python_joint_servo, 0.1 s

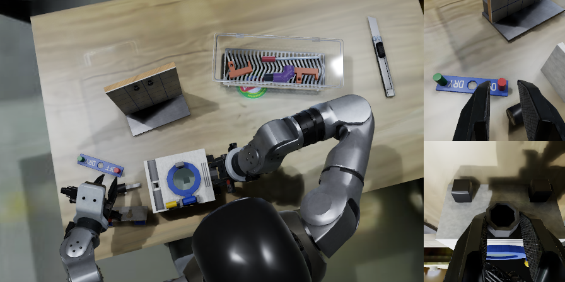R joints -61 -56 56 -44 -86 -64 23, 169 -23 48, 13 49 -86, -97 26 0, 26. L joints 9 52 18 -35 -36 44 -35, 256 178 73, 66 -51 -56, -63 -78 -3, 23. Camera 100 19 931, 15 -8 -99, -46 -89 0
right.servo_j([-1.061, -0.985, 0.986, -0.763, -1.503, -1.120, 0.398])
right.gripper.move(0.026)
left.servo_j([0.164, 0.915, 0.315, -0.608, -0.621, 0.772, -0.605])
left.gripper.move(0.023)

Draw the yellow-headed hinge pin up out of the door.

right.gripper.move(0.000)
left.servo_j([0.172, 0.979, 0.310, -0.573, -0.608, 0.716, -0.714])
